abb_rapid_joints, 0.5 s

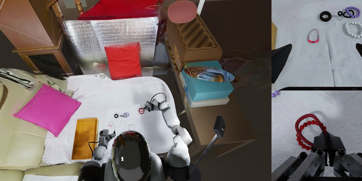R joints -26 68 -2 44 0 -11 -51, 636 -140 43, 37 58 -73, 84 -54 0, 5. L joints 90 -70 -22 -115 -14 27 -5, 412 207 117, 80 -13 -59, -17 -99 -1, 98. Camera -90 -20 1433, 57 -3 -82, -10 -99 -3
T_ROB_R: MoveAbsJ [-25.7,68.4,-1.7,44.2,-0.3,-10.6,-51.0], vmax, fine, tool0;
T_ROB_R: g_MoveTo 5.0;
T_ROB_L: MoveAbsJ [90.3,-69.5,-22.4,-114.9,-14.1,26.5,-5.1], vmax, fine, tool0;
T_ROB_L: g_MoveTo 98.4;

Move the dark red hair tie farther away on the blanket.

T_ROB_R: MoveAbsJ [-25.3,67.8,-1.2,46.6,0.1,-13.0,-51.4], vmax, fine, tool0;
T_ROB_R: g_MoveTo 0.8;
